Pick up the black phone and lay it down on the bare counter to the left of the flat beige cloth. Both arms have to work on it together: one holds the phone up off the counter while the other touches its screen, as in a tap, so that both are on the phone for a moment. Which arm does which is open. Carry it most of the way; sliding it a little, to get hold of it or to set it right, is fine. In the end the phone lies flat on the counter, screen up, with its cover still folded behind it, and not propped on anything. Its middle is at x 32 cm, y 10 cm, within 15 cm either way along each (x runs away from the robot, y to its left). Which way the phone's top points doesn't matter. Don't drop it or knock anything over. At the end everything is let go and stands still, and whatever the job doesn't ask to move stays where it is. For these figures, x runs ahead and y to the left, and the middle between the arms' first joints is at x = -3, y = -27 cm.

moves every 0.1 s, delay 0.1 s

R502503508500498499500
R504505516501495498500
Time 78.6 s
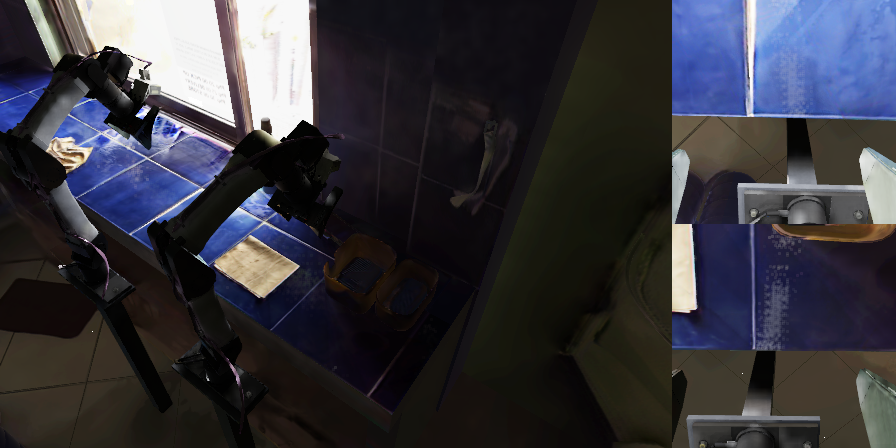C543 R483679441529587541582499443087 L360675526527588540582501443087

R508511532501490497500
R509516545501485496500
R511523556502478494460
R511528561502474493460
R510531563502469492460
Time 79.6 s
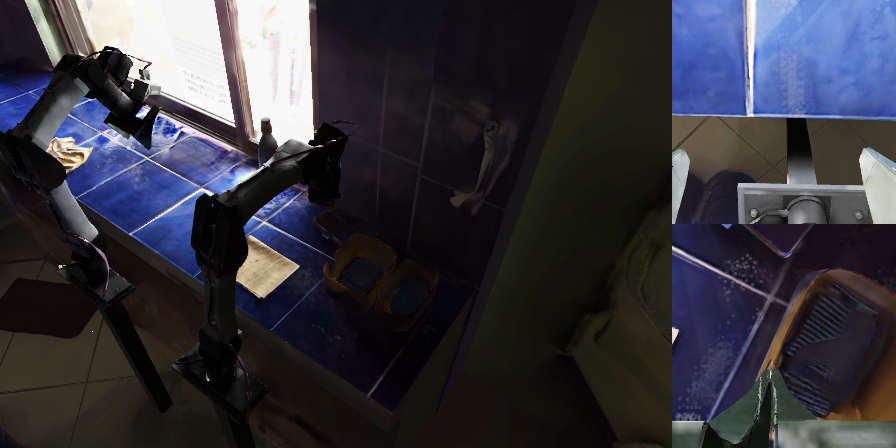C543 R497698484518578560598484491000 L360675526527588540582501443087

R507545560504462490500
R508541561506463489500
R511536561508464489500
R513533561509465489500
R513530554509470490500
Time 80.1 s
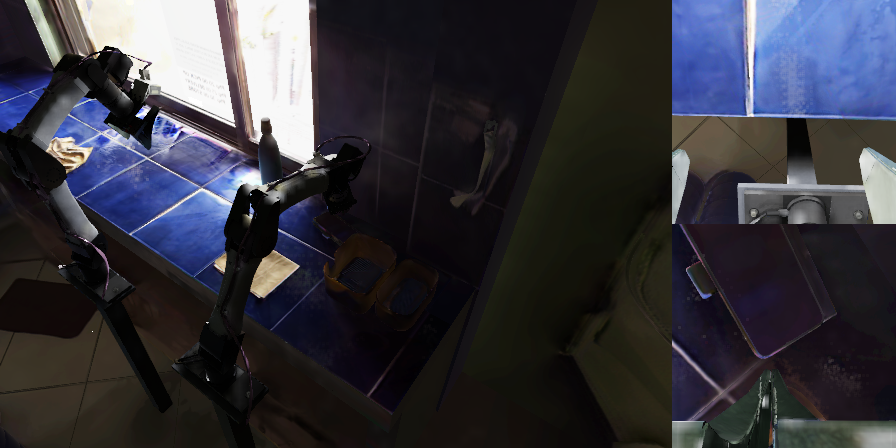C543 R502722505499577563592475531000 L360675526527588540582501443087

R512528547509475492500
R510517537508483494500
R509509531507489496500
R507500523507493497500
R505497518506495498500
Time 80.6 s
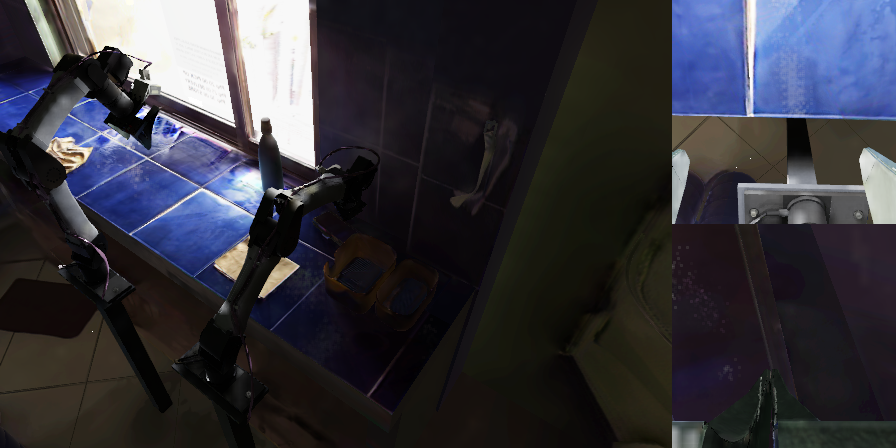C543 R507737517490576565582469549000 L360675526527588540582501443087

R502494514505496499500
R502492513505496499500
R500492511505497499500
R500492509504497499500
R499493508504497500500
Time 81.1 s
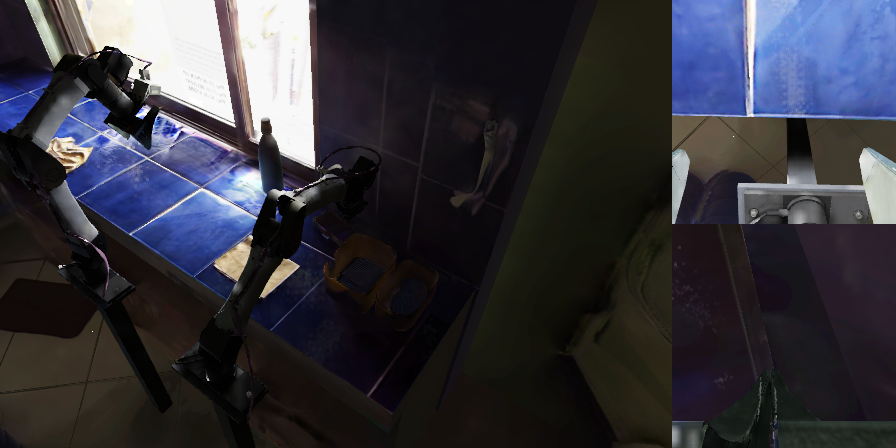C543 R508738519490575566580467550000 L360675526527588540582501443087

R499493508504497500500
R499494507503497500500
R499496505
R499499502
hold
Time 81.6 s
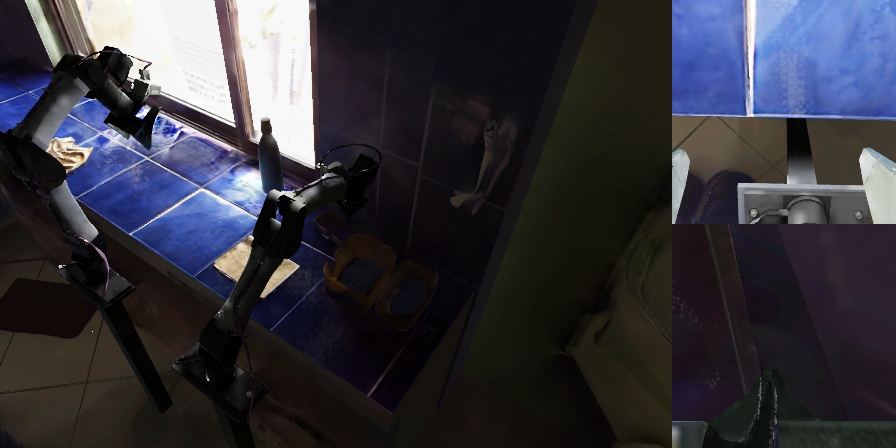C543 R508736521488572568579465551000 L360675526527588540582501443087

hold
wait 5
R501502503
R501505505
R500513507
R499520508
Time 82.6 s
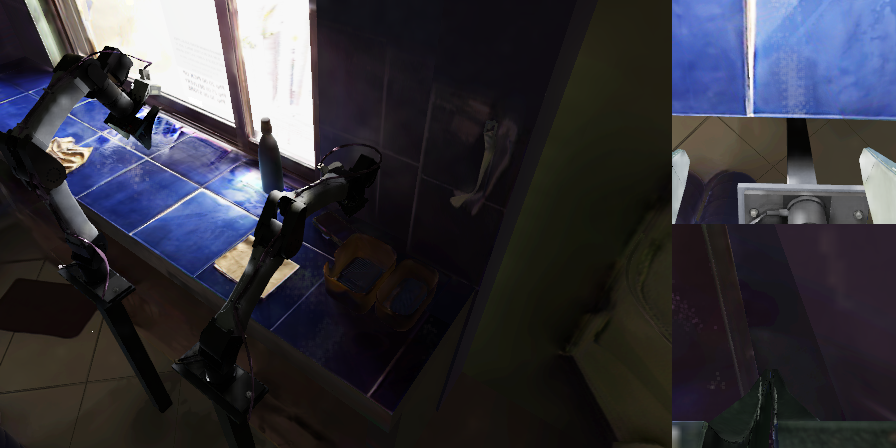C543 R508737522488572568579465551000 L360675526527588540582501443087

R499525508
R497528507
R495528503
R493532498497501501500
R492533496496501502500
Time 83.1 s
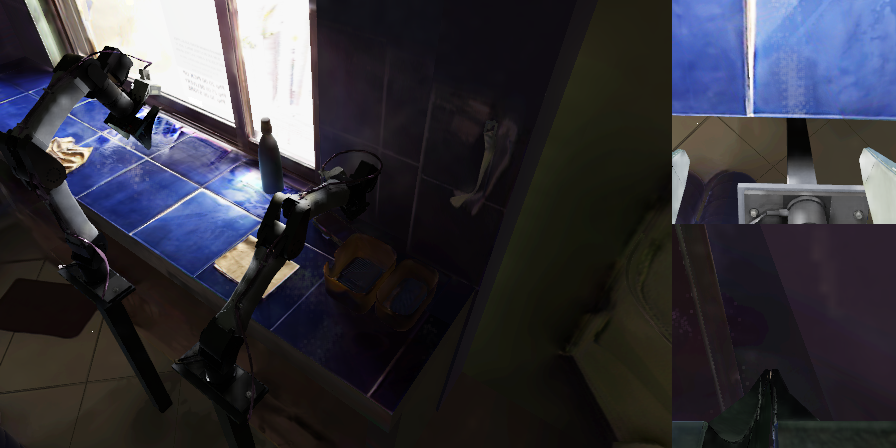C543 R510743526489570570578462550000 L360675526527588540582501443087

R492531495496501502500
R492525495496501502500
R492520494496501502500
R488516493497501502500
R485515492497501502500
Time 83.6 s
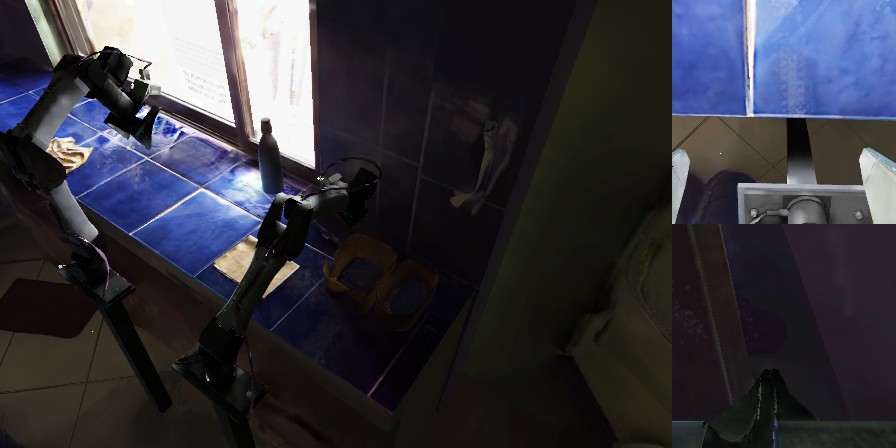C543 R509749525489571570578463551000 L360675526527588540582501443087

R478511489497501502500
R473505486497501502500
R467505483495501503500
R462505482495501504500
R461506483495501505500
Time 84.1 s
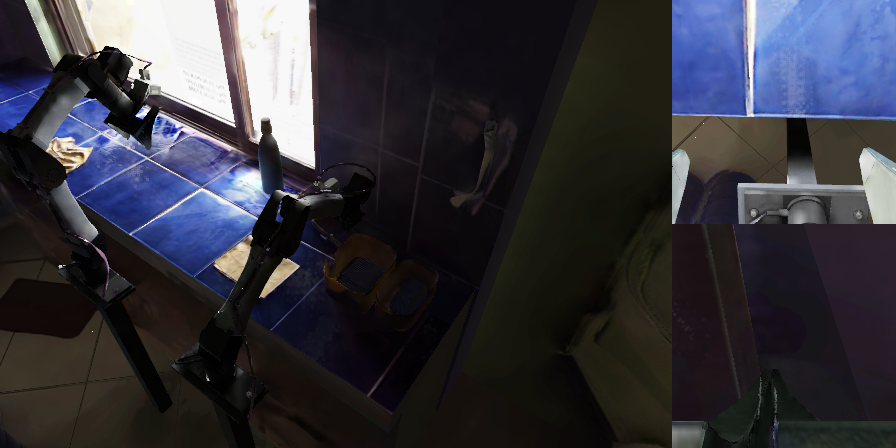C543 R507750523492570571576459550000 L360675526527588540582501443087

R462507483495501506500
R464508485496501507500
R466509487496500507500
R470509490495500507500
R474509492495500508500
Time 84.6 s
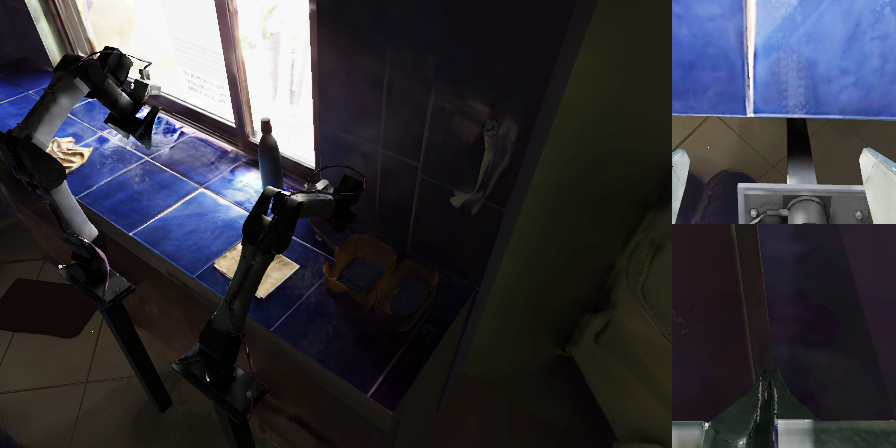C543 R502749520494570571576457549000 L360675526527588540582501443087

R478506495496500507500
R480504497496499507500
R480498497496499508500
R481492498496499508500
R482483497495499511540
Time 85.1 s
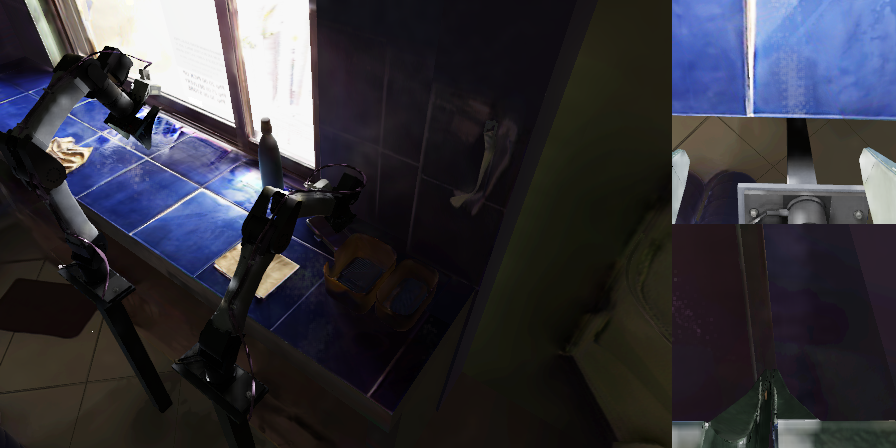C543 R500749519492572568577461550000 L360675526527588540582501443087

R484474497495499513540
R484468494494498516540
R488464493494499516540
R490466487494499516540
R491469483495500516523
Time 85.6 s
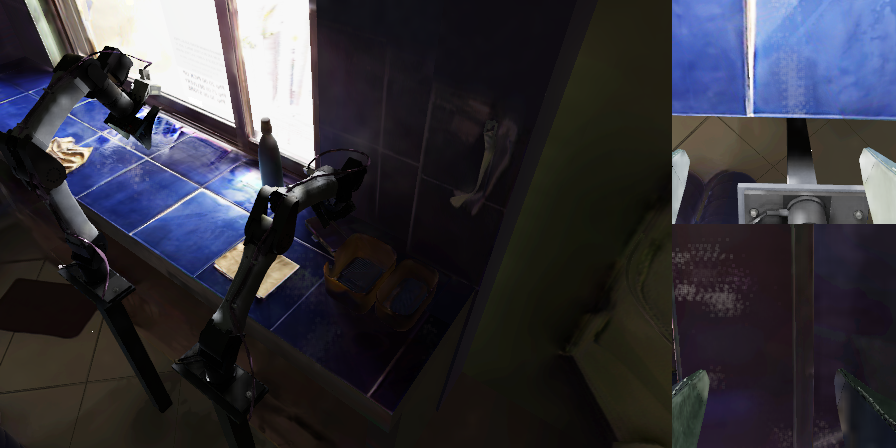C543 R492738514475578557581485557073 L360675526527588540582501443087

R492485479497500512506
R492499478500500507500
R492512482500500504500
R494512487
R498501494
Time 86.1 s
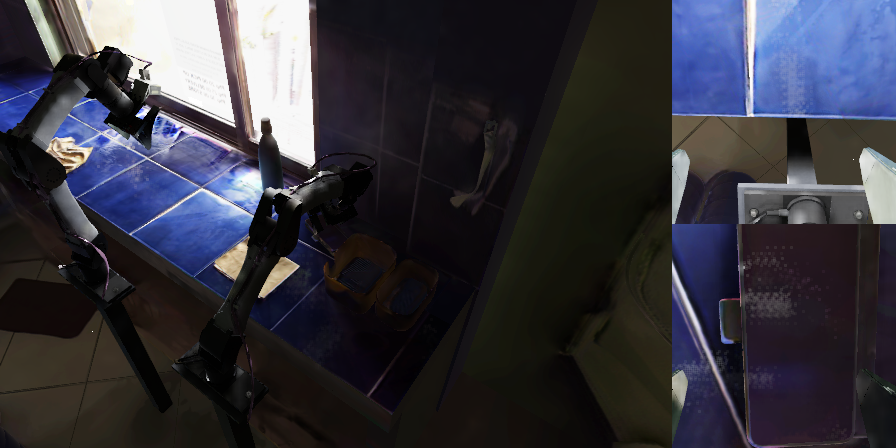C543 R488740507463578551582501557087 L360675526527588540582501443087

R499494495
R500488496503500499500
R500484496503500499500
R501483496503500499500
R501483496503500499500
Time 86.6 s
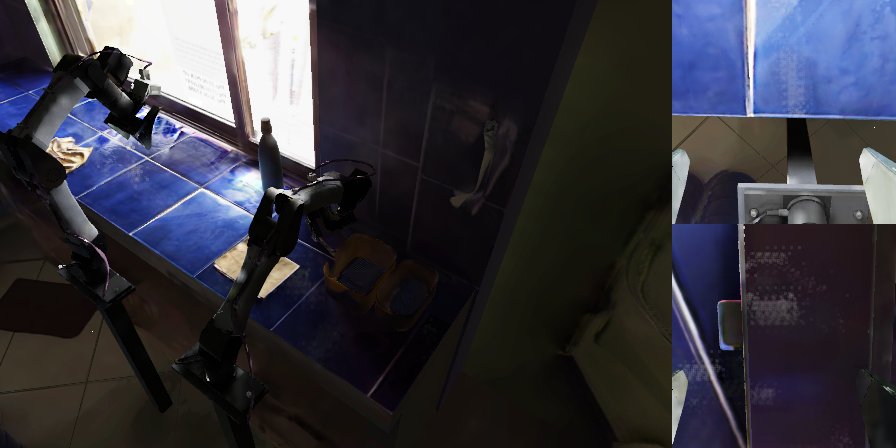C543 R487744506463578551582502557087 L360675526527588540582501443087

R501483496503501499500
R501483497503501499500
R500486496
R499492498
R499500498
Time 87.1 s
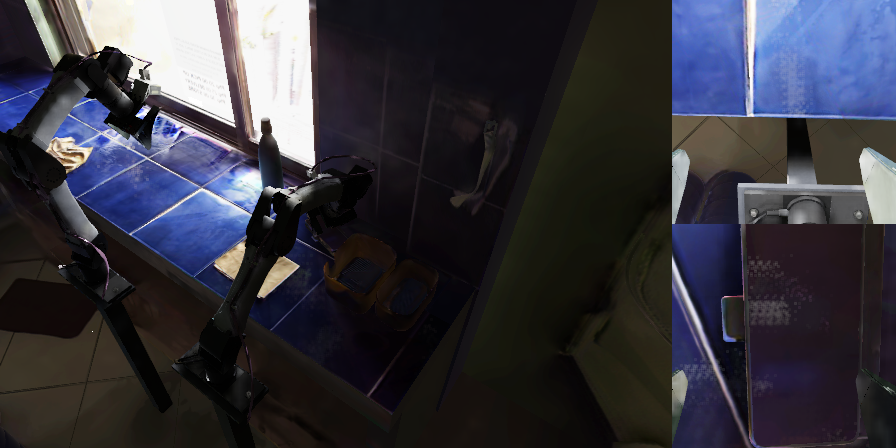C543 R488739506464576553582499557087 L360675526527588540582501443087

R500504499
R500503500
R501502500
R501502500
hold
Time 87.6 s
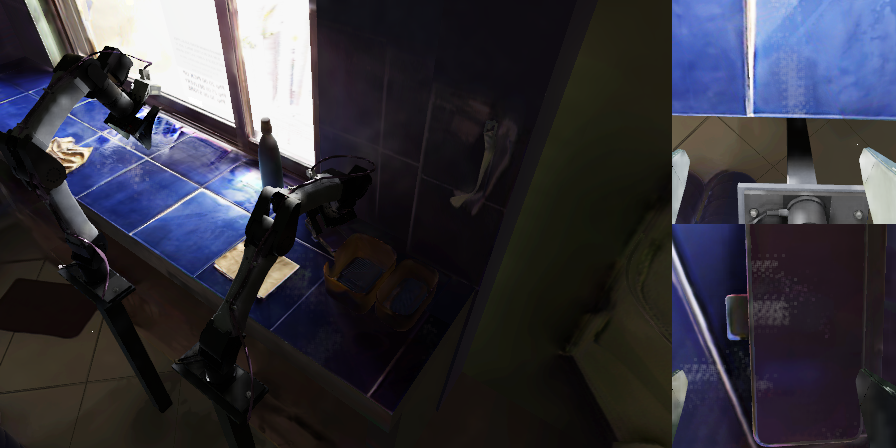C543 R488739505464576553582499557087 L360675526527588540582501443087

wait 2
R505502501500499500500
R510501502
R513505504
R515511508
R510520506
R506523504
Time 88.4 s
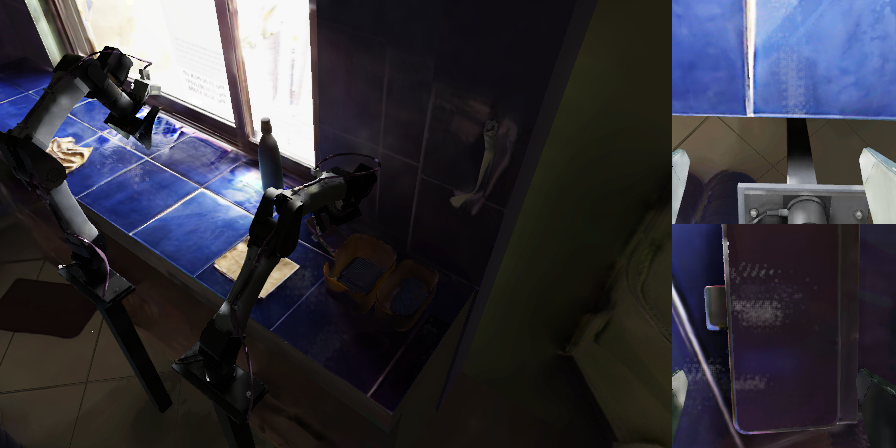C543 R492738506465576555583498556087 L360675526527588540582501443087

R503518503
R503512503
R502510504
R502510504
R502510504
R502510504
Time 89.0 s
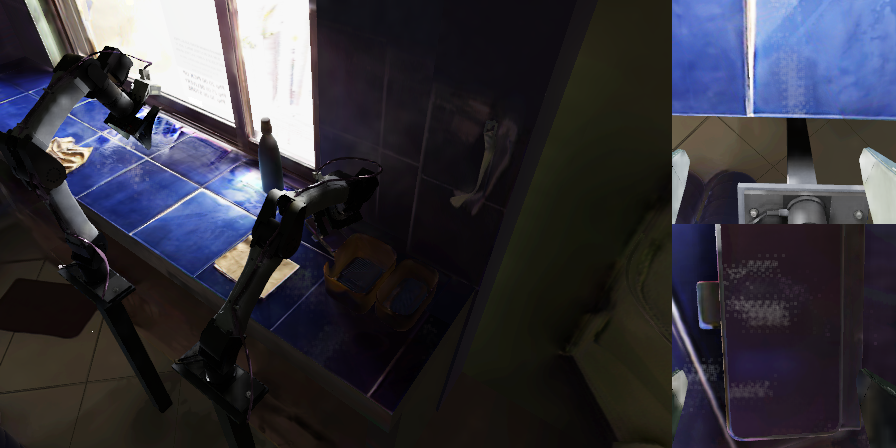C543 R492741506464576554582499557087 L360675526527588540582501443087

R502508503
R502503502
R502499502
R501498502
hold
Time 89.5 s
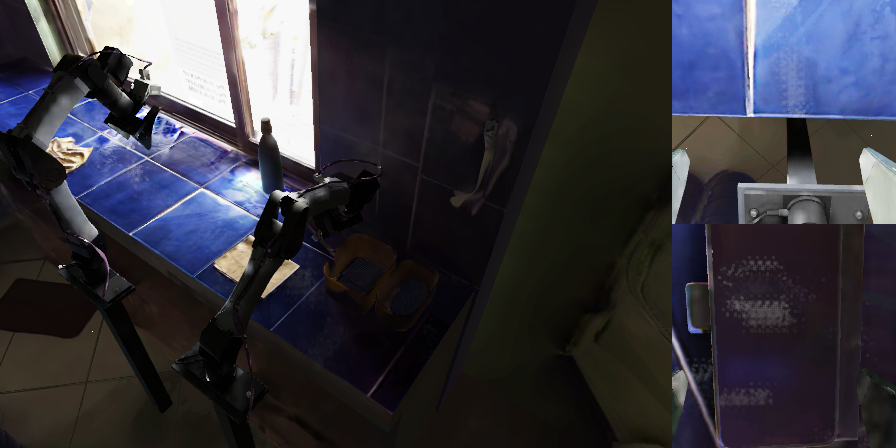C543 R492744507463576553582499558087 L360675526527588540582501443087

hold
hold
R500503499499499501500
R500506499
R499508498
R499509497
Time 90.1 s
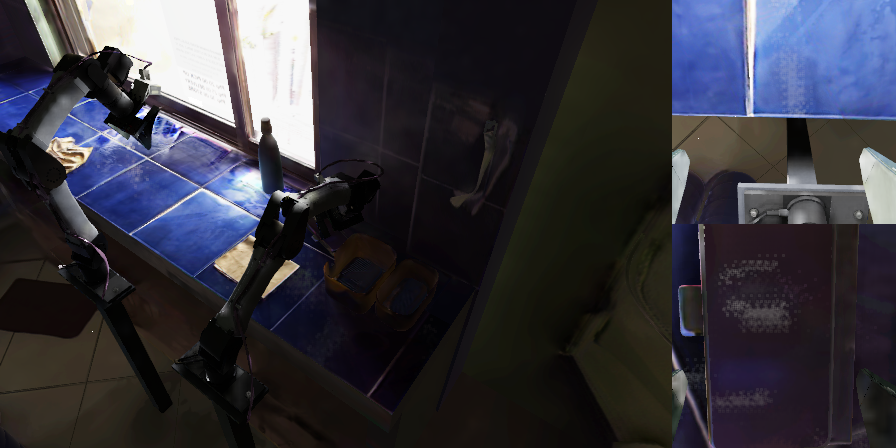C543 R493744507463576553581499558087 L360675526527588540582501443087

R498510497
R498513496
R497516495497500502500
R495519493496500503500
R495520493496500503500
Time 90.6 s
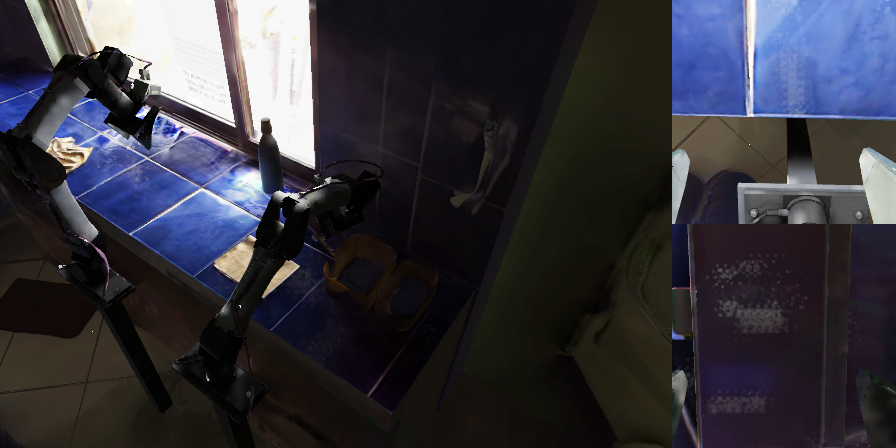C543 R494745508464576554581497558087 L360675526527588540582501443087

R495517493497500502500
R495516493497500502500
R495516492497500502500
R495515493497500502500
R495516492497500502500
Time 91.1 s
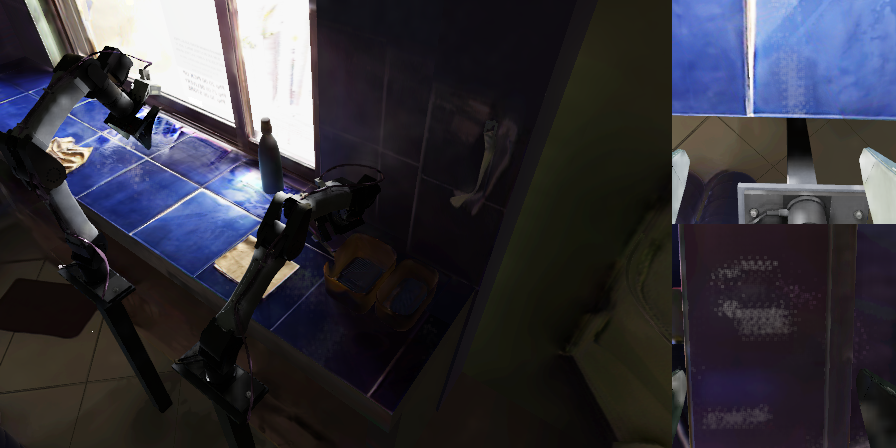C543 R494749508463576554581497558087 L360675526527588540582501443087

R495516493497500502500
R495517492497500503500
R495516492497500502500
R495517492497500502500
R495515492496501502500
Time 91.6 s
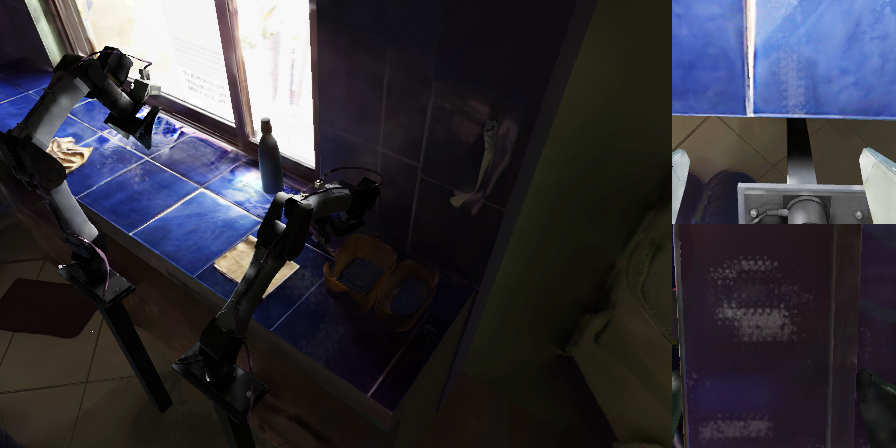C543 R494751508463575554581497559087 L360675526527588540582501443087

R495513492496501502500
R495513492496501502500
R495513492496501502500
R495513492496501502500
R500500500500500500500
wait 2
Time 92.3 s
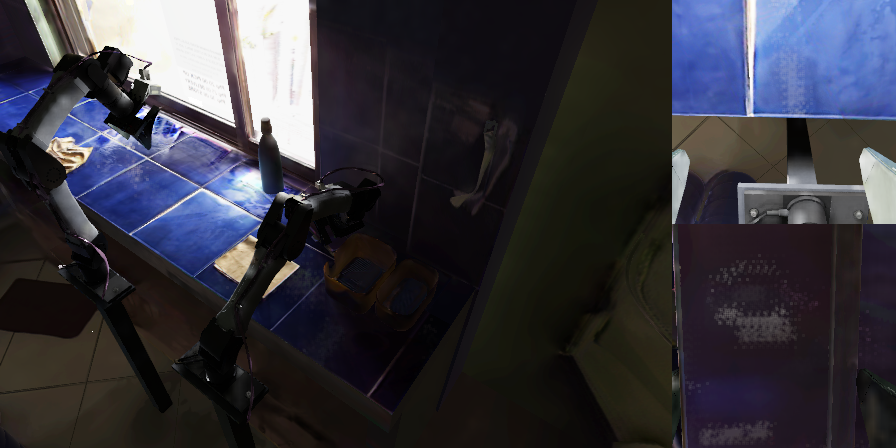C543 R494751508463575555581497559087 L360675526527588540582501443087

hold
R498500499500500500460
R497500498500500500460
R500500500
R500500500
hold
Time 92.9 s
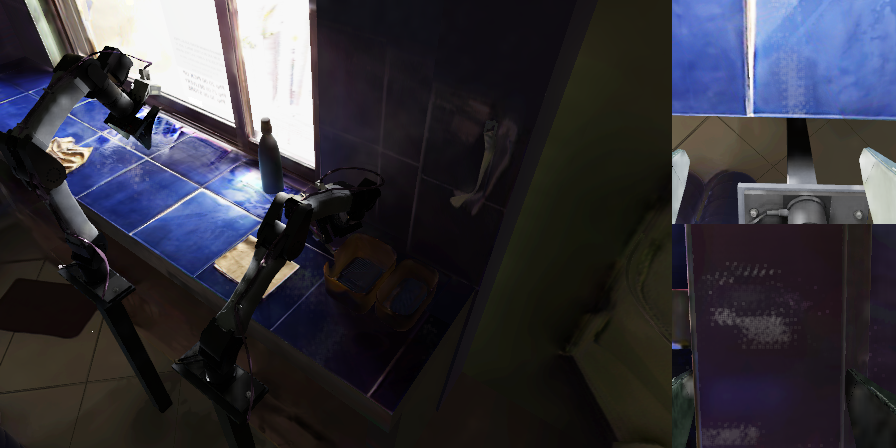C543 R493750508462574555581498559074 L360675526527588540582501443087

R501500500500500500514
R499494500500500500460 L506505503
R497488501500500500460 L512510506
R489473500500500500460 L524519508498501498460
R484459500501500499460 L533527508495502497460
